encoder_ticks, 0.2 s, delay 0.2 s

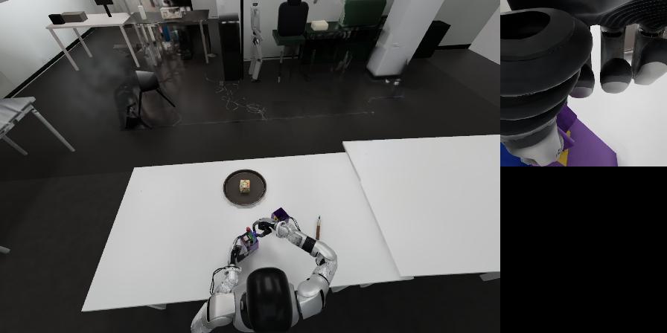R joints -48 -50 59 -6 17 16 19, 302 5 107, -38 59 -71, -86 -51 2, 25, tips -7 -82 131, -8 -119 131, 4 -79 86, 19 -84 84, 33 -87 74. L joints 16 30 -38 -21 -5 11 35, 262 63 61, 50 -84 -21, 86 50 2, 70, tips -18 58 138, -20 143 132, -1 79 85, 14 83 83, 28 83 77. Camera -73 42 1062, 64 -2 -77, -6 -100 -2
1503,1483,2721,1980,2239,2233,2265,25,-7,-82,131,-8,-119,131,4,-79,86,19,-84,84,33,-87,74,2229,2392,1613,1810,1994,2172,2448,70,-18,58,138,-20,143,132,-1,79,85,14,83,83,28,83,77

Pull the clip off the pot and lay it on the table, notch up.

1498,1483,2709,1976,2243,2221,2264,0,-7,-81,131,-8,-119,131,4,-79,86,19,-84,84,33,-87,74,2231,2393,1618,1815,1992,2181,2458,27,-18,57,138,-20,142,132,-1,79,85,14,83,83,28,83,77
